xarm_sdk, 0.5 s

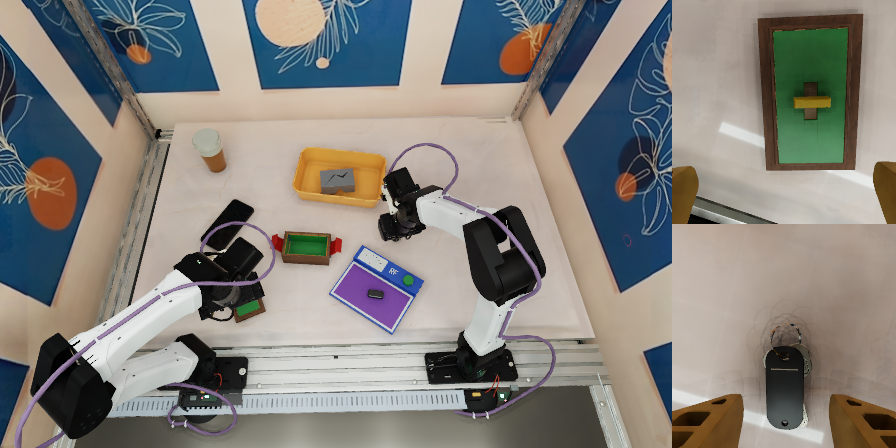R 349 -166 33, 29 9 -95, 25 -97 -1, 43. L 151 236 81, 22 10 -97, 37 -93 -1, 91. Camera -172 -12 961, 51 0 -86, -2 -100 -2
right.set_servo_cartesian([348.9, -166.3, 32.6, -179.2, -17.4, 14.4])
right.set_gripper_position(396)
left.set_servo_cartesian([150.8, 236.5, 81.3, -179.2, -14.3, 21.8])
left.set_gripper_position(832)

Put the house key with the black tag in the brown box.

right.set_servo_cartesian([353.8, -165.4, 18.4, -179.6, -14.6, 16.0])
right.set_gripper_position(390)
left.set_servo_cartesian([151.2, 236.2, 81.2, -179.3, -14.3, 21.7])
left.set_gripper_position(834)
